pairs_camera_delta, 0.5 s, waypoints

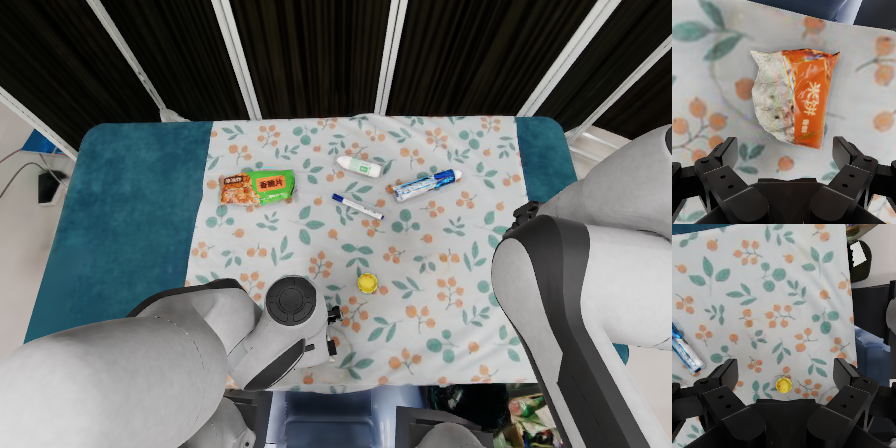R 276 65 573, -1 36 93, -15 92 -35, 85. L -57 221 800, 1 36 93, -98 21 -7, 85. Camera 881, 0 -37 -93

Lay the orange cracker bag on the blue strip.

L: position x=-3 y=+22 z=+32 rotation rx=-1.6 ry=-0.6 rz=-0.7 grip=+1
